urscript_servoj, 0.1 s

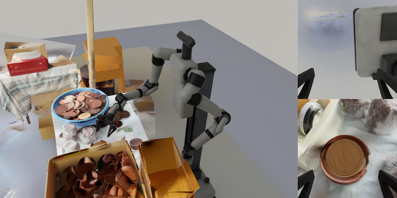R joints -5 10 -26 -104 -3 53 -19, 586 9 119, 56 46 -69, 64 -77 1, 89. L joints 54 37 10 -114 13 48 -7, 122 294 -167, 9 -1 -100, -8 -100 0, 89. Torso joints 680. Base. Camera 705 1311 1256, -26 -78 -56, -95 32 0
servoj([-0.0848, 0.1709, -0.4479, -1.8114, -0.0539, 0.9172, -0.3318]) # right
rq_move(2) # right
servoj([0.9505, 0.6514, 0.1661, -1.9931, 0.2323, 0.8350, -0.1198]) # left
rq_move(3) # left
set_torso([0.680])
set_base([0.000, 0.000, 0.0000])

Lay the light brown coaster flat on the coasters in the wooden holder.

servoj([-0.0611, 0.2249, -0.4479, -1.9146, -0.0324, 0.9630, -0.3317]) # right
rq_move(0) # right
set_base([0.000, 0.000, -0.0001])
